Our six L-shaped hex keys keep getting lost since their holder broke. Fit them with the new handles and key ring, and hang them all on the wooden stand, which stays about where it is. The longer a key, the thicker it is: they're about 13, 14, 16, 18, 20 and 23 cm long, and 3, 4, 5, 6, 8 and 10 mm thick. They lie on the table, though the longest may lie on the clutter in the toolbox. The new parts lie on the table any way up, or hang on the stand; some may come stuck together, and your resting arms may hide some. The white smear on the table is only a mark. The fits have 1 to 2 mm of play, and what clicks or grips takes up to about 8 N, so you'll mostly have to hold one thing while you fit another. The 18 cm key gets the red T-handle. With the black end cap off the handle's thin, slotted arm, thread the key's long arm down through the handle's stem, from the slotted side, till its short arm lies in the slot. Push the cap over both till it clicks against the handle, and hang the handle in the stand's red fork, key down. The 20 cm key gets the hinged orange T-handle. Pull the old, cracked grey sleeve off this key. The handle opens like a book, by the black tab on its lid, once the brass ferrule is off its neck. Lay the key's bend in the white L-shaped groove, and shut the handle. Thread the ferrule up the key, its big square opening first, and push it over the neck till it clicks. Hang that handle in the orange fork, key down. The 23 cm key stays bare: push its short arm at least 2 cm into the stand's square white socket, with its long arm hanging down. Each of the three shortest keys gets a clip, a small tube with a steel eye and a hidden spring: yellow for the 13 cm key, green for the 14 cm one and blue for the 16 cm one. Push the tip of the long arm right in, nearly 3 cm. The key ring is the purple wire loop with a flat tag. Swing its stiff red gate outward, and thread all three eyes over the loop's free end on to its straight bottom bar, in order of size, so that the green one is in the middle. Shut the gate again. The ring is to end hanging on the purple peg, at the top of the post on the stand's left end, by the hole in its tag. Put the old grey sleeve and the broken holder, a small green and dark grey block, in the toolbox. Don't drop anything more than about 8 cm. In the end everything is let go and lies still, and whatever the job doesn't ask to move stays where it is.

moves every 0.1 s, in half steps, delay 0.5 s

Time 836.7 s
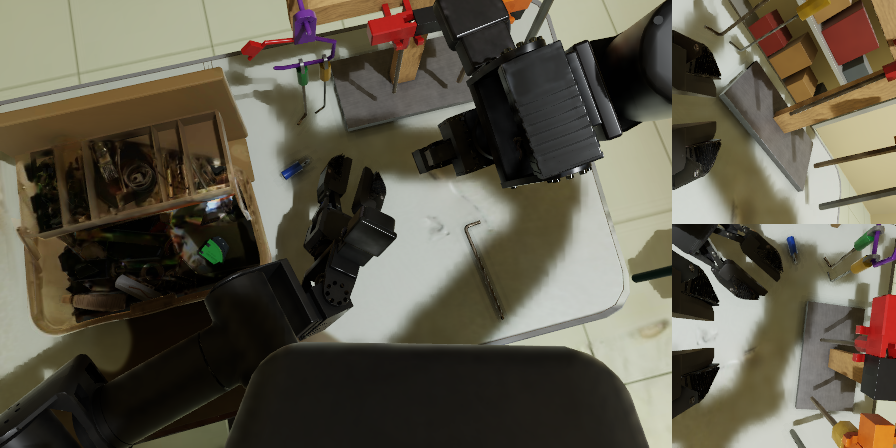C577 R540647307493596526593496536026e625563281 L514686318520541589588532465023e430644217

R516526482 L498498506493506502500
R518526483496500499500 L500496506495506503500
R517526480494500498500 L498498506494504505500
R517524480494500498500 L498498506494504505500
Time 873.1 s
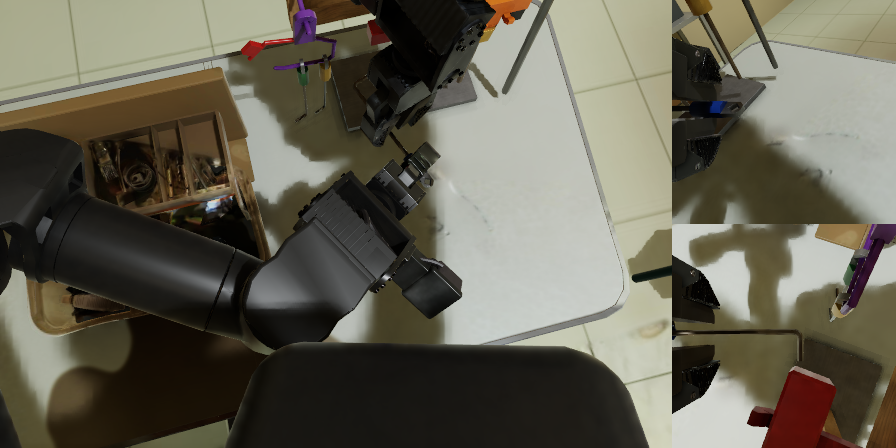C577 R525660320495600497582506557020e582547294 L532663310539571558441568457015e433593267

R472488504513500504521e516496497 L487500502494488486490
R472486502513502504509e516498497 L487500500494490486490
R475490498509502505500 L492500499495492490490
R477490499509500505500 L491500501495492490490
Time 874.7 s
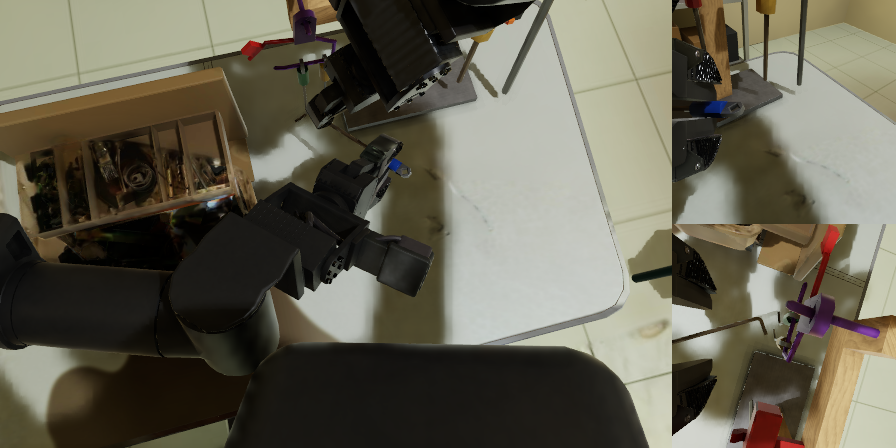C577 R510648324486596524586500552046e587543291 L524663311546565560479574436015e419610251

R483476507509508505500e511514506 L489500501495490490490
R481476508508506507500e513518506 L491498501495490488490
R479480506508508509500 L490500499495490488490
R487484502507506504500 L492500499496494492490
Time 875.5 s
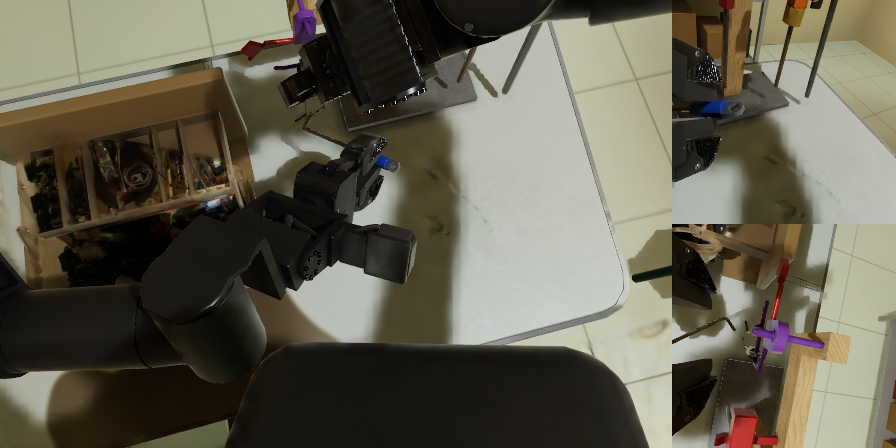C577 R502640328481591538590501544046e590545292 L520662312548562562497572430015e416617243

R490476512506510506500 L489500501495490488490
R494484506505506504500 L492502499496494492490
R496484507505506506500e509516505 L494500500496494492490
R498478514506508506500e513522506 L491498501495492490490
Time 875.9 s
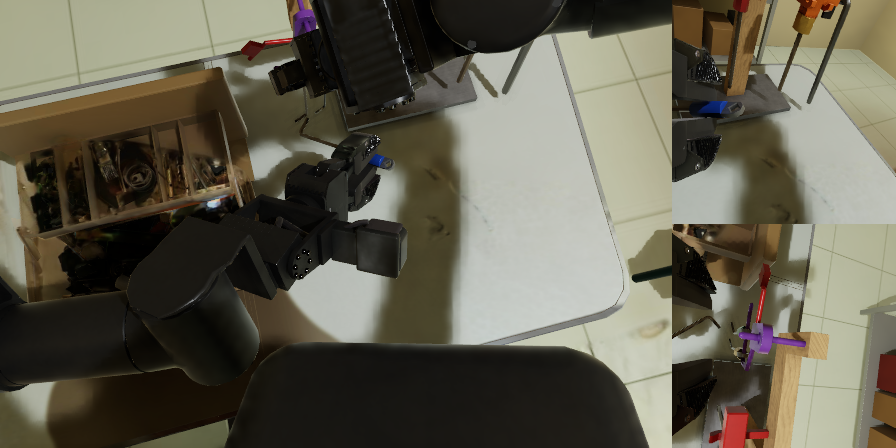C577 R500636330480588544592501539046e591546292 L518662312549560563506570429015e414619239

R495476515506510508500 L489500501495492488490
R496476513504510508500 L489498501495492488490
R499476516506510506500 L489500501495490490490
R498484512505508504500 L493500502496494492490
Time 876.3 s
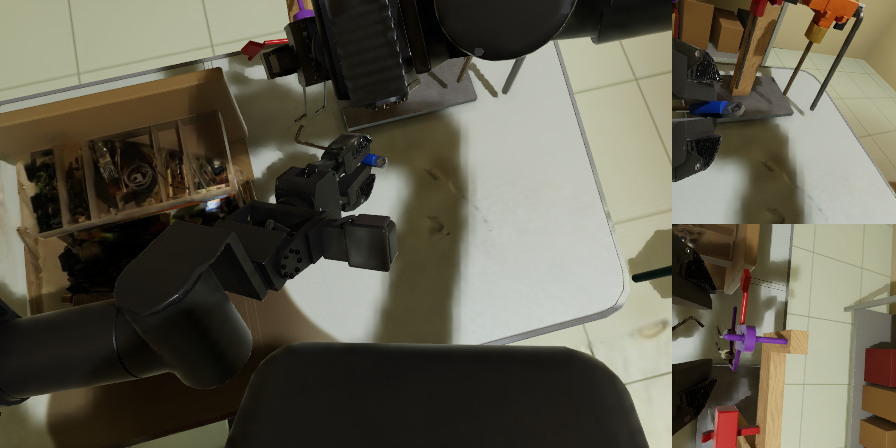C577 R499632332479585549594504534046e592548293 L516662312550559564514567427015e413622235

R499492504e505516506 L487500502494488486490
Re505518506 L475500507491480476490
L480502504493486481490
L477502505493488483490
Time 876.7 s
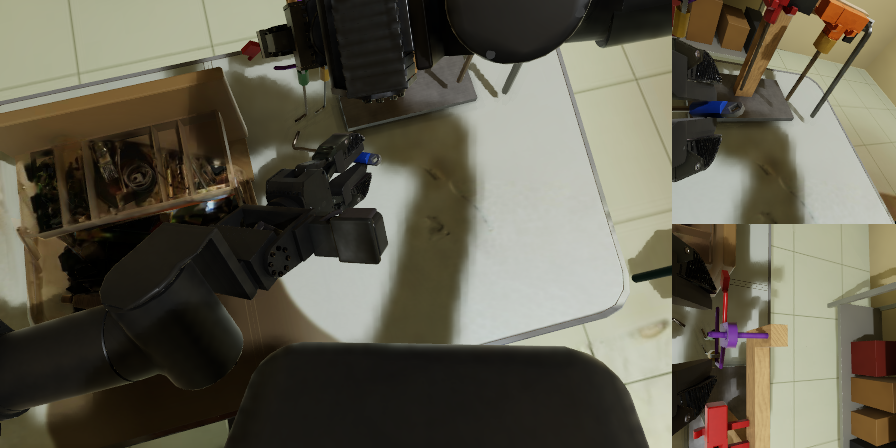C577 R498627336479582554596507527046e594550293 L514662312550557565523563426015e413624230

L474498509492484481490
L474500510493484483490e506522460
L477500512493486481490e508522463
L477500514494486479490
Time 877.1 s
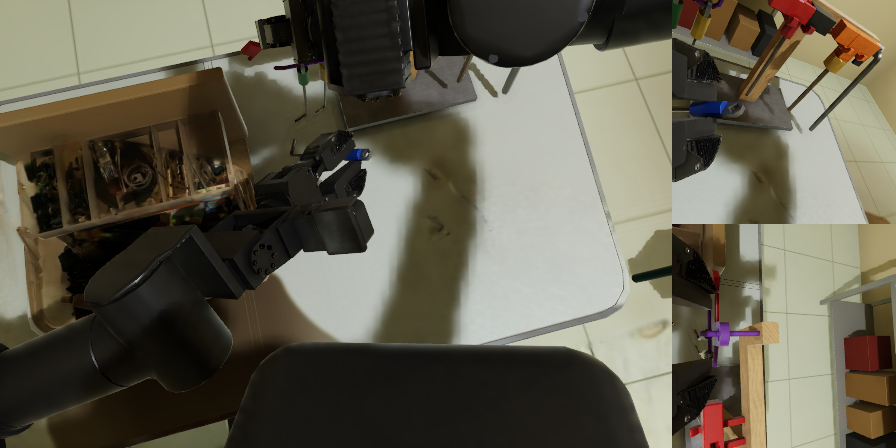C577 R498626337479580556597508525046e594552294 L511661313551554567537557426015e413627224

Re505514504 L472500516493484481490
Re505516506 L480502510495490488490
L484500512497492489490
L481498515496490486490
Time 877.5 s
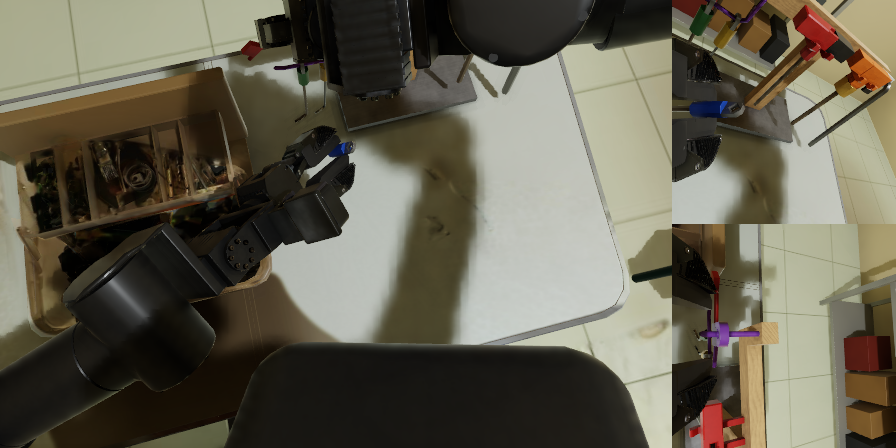C577 R498625337479580556597508525046e594552294 L507661315551551569550548428015e412630217

L473500519496488486490
L475498519497488484490
L484500512497492489490
L486500512499494491490
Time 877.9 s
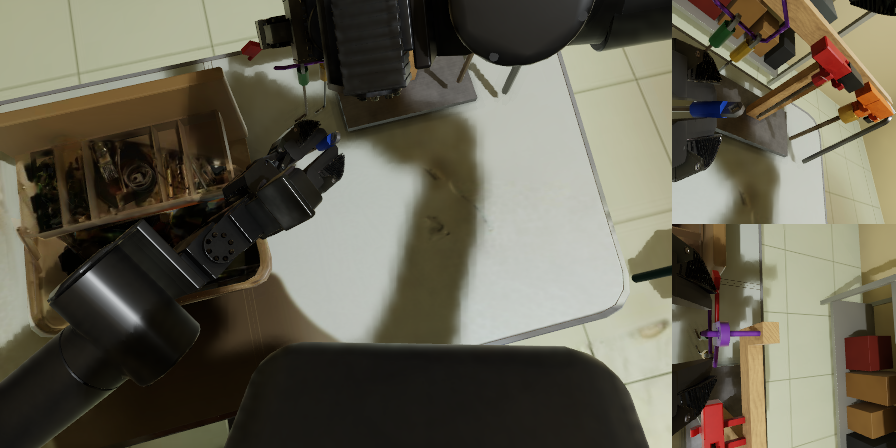C577 R498626337479581555597508525046e595554294 L503661317551547572561539431015e413632212

L482498517499494489490
L478498522497492489490
L479498521497492489490
L482496517499494489490
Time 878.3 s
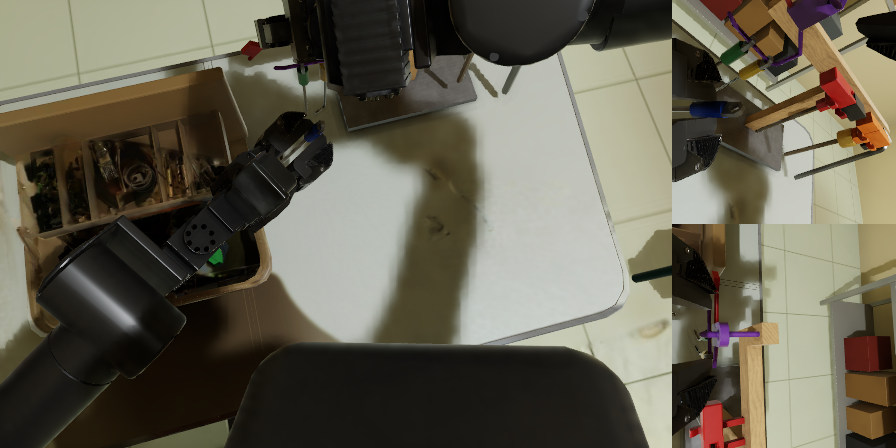C577 R498626337479580556597508525046e595554294 L498660320550544575569532435015e413633209

L482500515499494491490
L488500513498496493490
L490498512498496493490
L490498512500496494490e513512494
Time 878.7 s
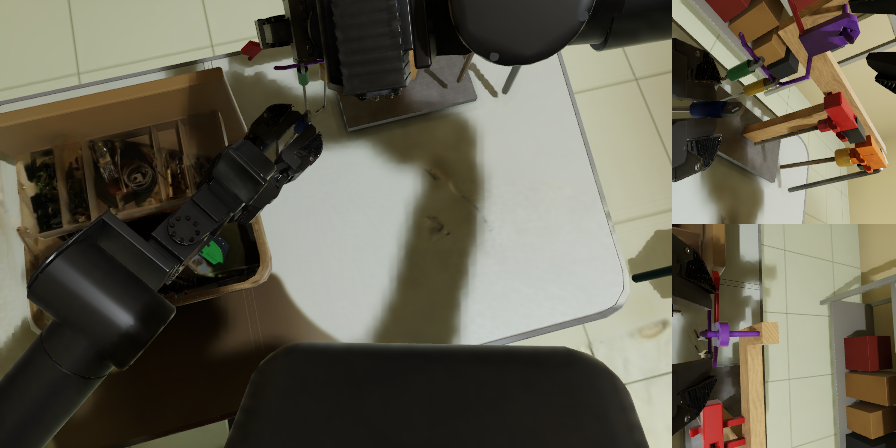C577 R498626337479580556597508525046e595554294 L495660324550541576574526438015e414634207

Re503510503 L490500512500496494490e513512494
Re503510503 L490500512500496494490
L491500510500496494490
L493500508497496495490
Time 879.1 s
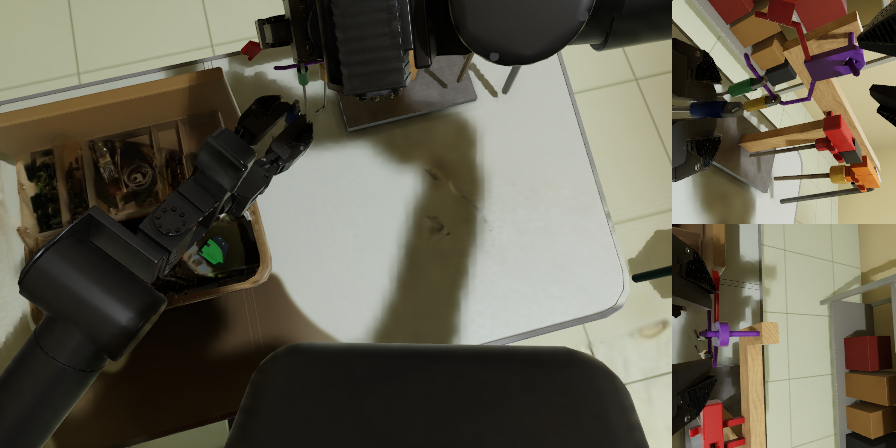C577 R498626337479580556597508525046e595554295 L492659327549539578577521440015e415635206

L494500506497498495490
L493498508499498496490
L491498508501496496490
L494500506
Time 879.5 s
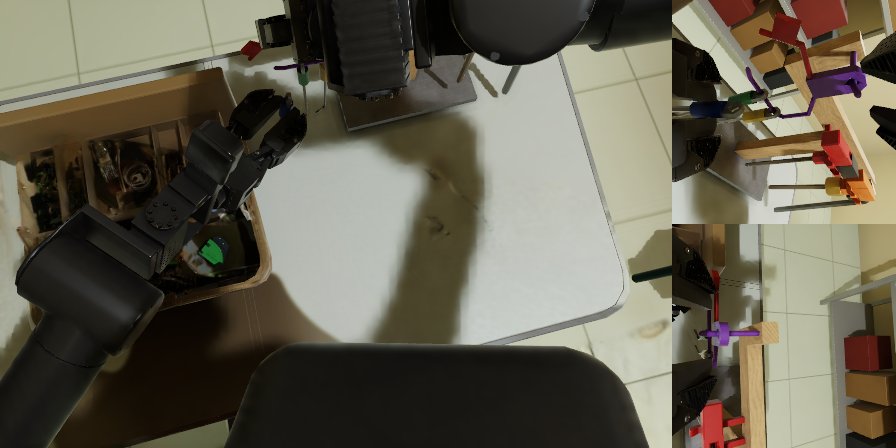C577 R498626337479580556597508525046e595555295 L489659329549537579580518442015e416636206

L494500506499498496490
L494500506499498496490
L494498506499498496490
L496500507499498496490
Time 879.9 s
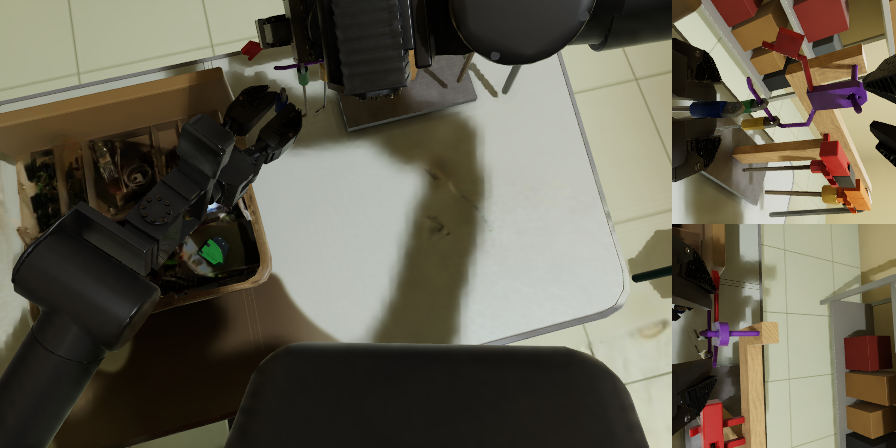C577 R498626337479580556597508525046e595555295 L488659331548536580581516444015e417637206

L495498509499498496490
L496500507499498496490
L496498505
hold
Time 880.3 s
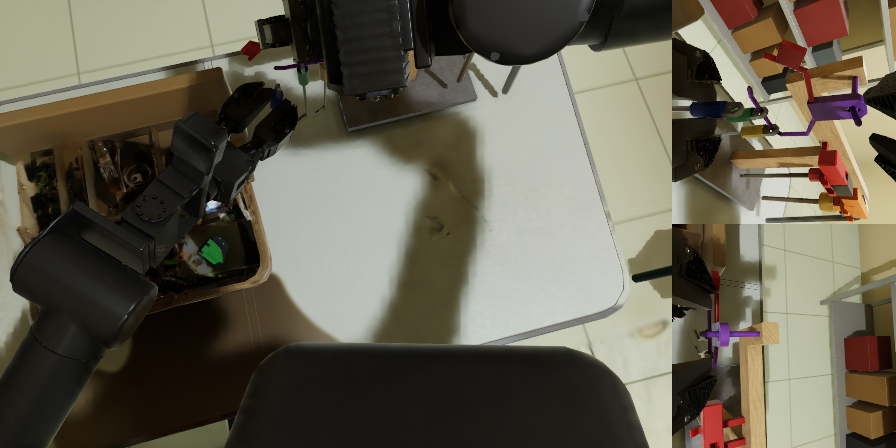C577 R498626337479580556597508525046e595555295 L486659332548535581582514445015e417637205

hold
hold
hold
R498510506
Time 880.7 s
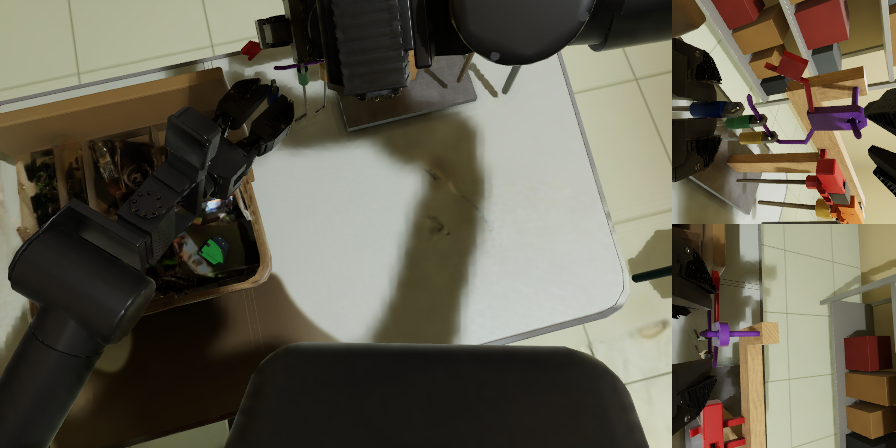C577 R498626337479580556597508525046e595555295 L485658333547534581583512446015e417637206

R497520510500498500500
R495526509
R497524510
R494522511
R494520511
R496514505
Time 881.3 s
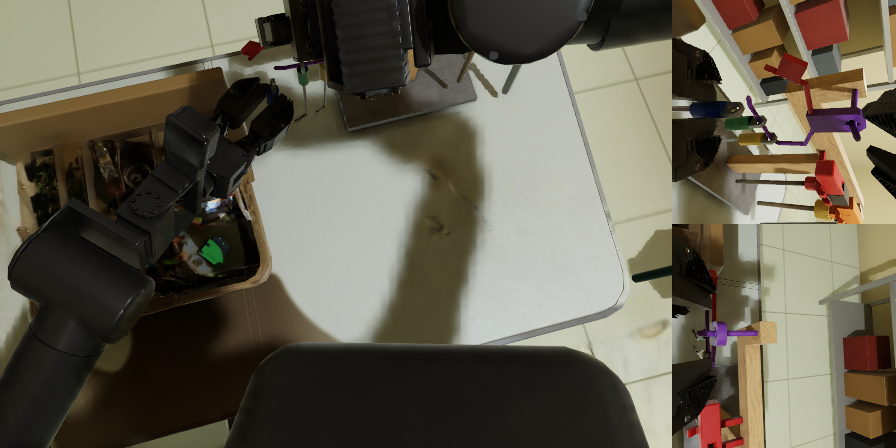C577 R498626338479580556597508525046e595556295 L485658333547534581584512446015e418638206

R499506502500498500460
R498504499500498500460
R500502500500500500462
R502502501500500500475
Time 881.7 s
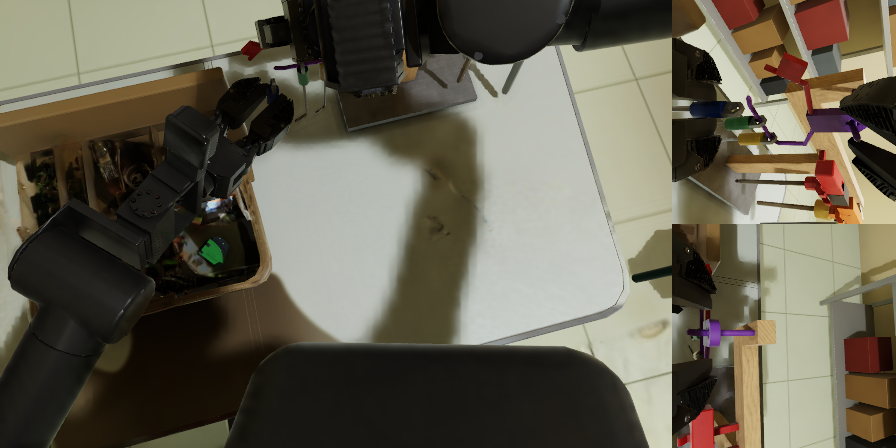C577 R497630340479580556596508525046e594557296 L485658333547534581584512446015e418638206

R502502501500500500475
R500502500500500500475
R503502499501500496490 L500500506499498497490
R503502499503500490490 L498500512
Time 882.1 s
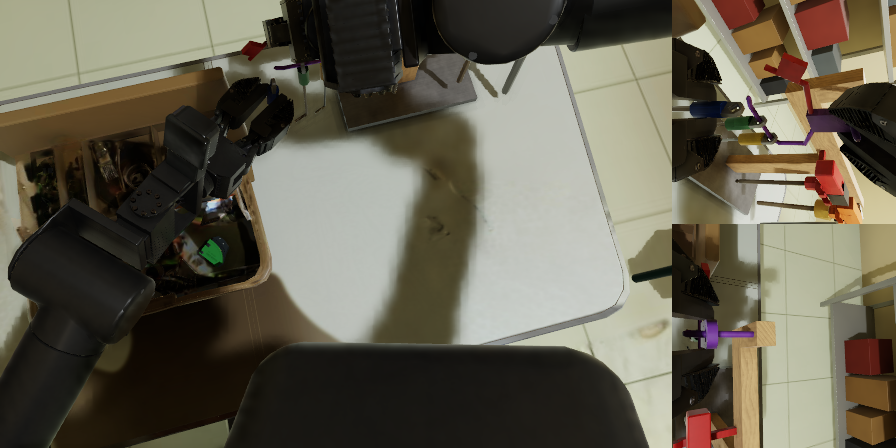C577 R497631340478580555596508526026e593558296 L485658333547534581584512446015e418638206

R503502499502500488490 L496500513
R502502501501500490490 L496498513501498503490
R502502501502500494490 L499500510
R502502501502500494490 L499500508500498500490
R502502501502500492490 L499502508
R502502501501500492490 L499500510
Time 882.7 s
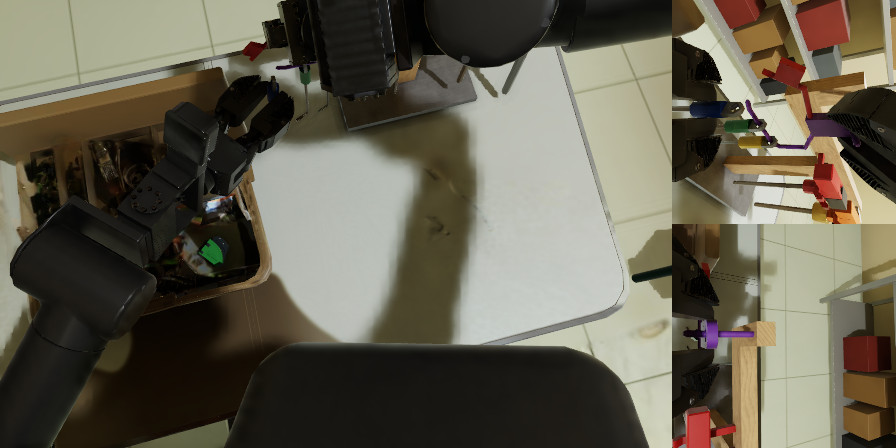C577 R497631340481580557596505526026e592557296 L485658335547534581584510447015e418638206

R503502499501500492490 L496500511
R503502499502500492490 L499500510500498500490
R502502501502500492490 L499500510
L501500504
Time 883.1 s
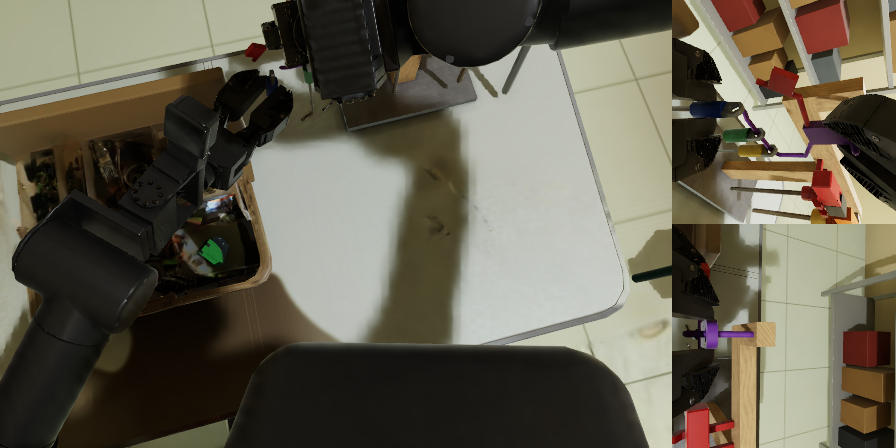C577 R497631341485580558596500526026e589556297 L485658337546534582585510448015e419639208

L503502503
L508504502
Re495486496 L506504502
Re493484496 L506504502
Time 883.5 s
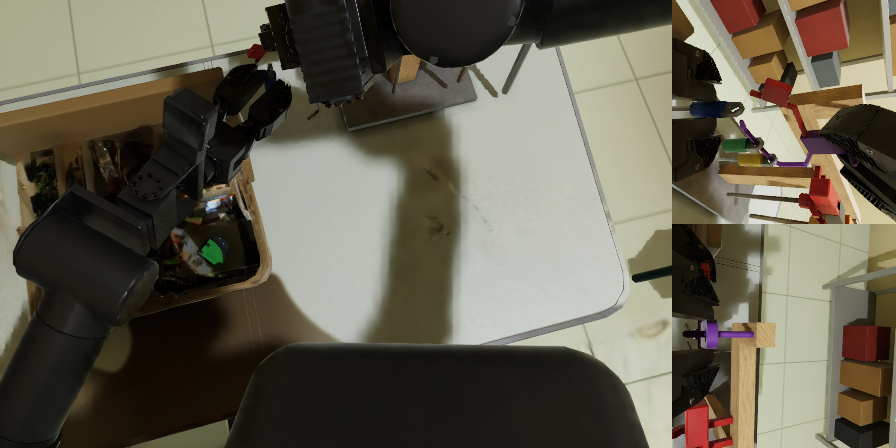C577 R497631341488580559596495526026e586555297 L484658339546534582585510449015e420639209

L508504502
L506504502
hold
hold
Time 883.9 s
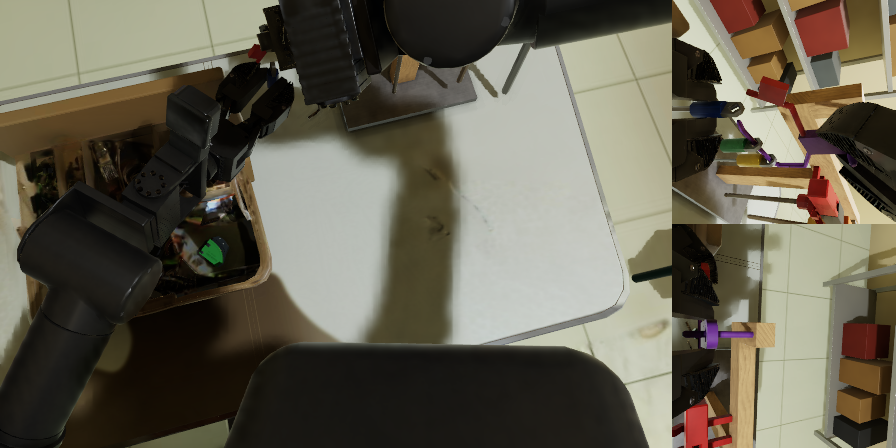C577 R497631341489580559596494526026e585555297 L485658339546533582585510449015e421639210

hold
hold
L502502501499496504490
L503502499500492506490
